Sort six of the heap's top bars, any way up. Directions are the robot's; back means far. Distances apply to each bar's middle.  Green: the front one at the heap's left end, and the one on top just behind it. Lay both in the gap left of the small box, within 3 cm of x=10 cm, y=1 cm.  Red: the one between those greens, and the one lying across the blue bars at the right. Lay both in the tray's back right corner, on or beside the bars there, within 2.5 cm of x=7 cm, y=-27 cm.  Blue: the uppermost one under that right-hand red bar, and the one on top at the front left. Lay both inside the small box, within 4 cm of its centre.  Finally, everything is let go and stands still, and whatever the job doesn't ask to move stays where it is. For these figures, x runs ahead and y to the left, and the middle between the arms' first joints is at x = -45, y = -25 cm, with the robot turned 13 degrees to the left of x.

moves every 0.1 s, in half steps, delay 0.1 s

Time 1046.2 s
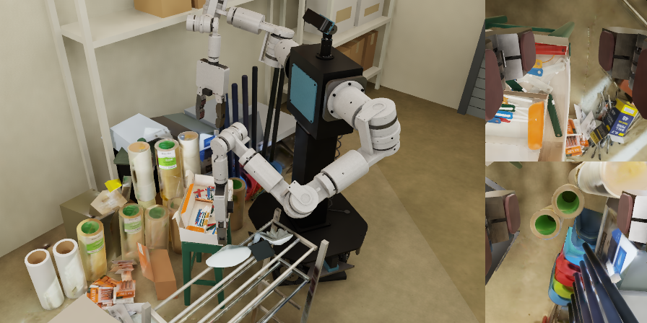C534 R461760712490599496421495561101e461665795 L480815580502599511493512401070e544741537

hold
hold
hold
hold
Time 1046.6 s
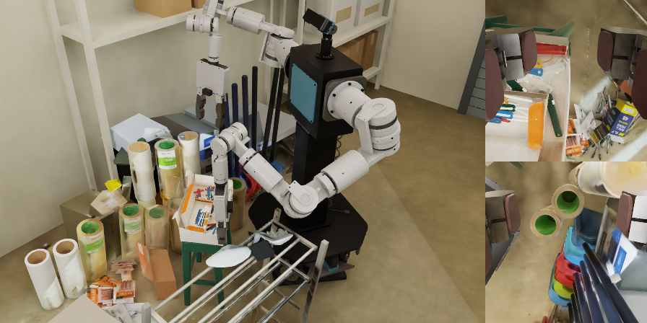C534 R461760712490599496421495561101e461665795 L480815580502599512493512401069e544741537

hold
hold
hold
hold
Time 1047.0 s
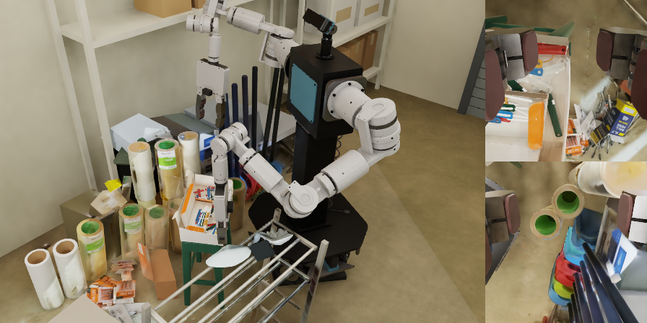C534 R461760712490599496421495561101e461665795 L480815580502599512493512401070e544741537

hold
hold
hold
hold
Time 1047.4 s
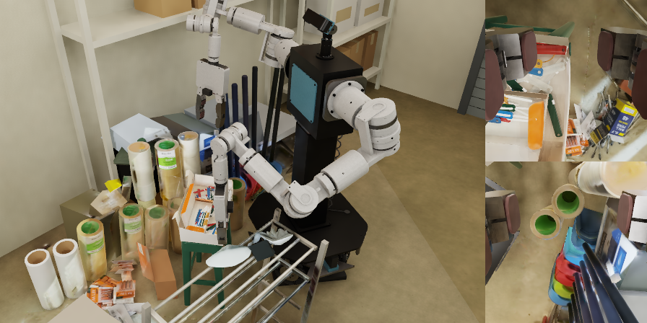C534 R461760712490599496421495561101e461665795 L480815580502599512493512401072e544741537

hold
hold
hold
hold
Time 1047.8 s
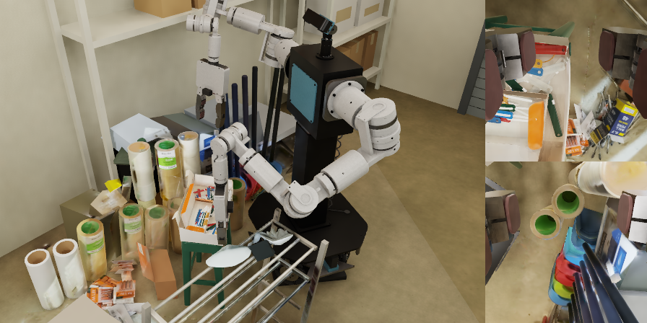C534 R461760712490599496421495561101e461665795 L480815580502599512493512401073e544741537

hold
hold
hold
hold
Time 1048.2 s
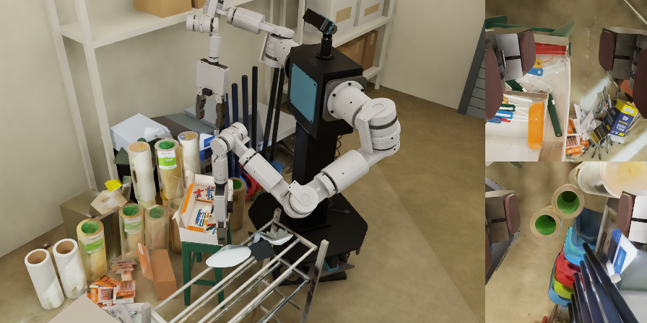C534 R461760712490599496421495561101e461665795 L480815580502599512493512401072e544741537

hold
hold
hold
hold
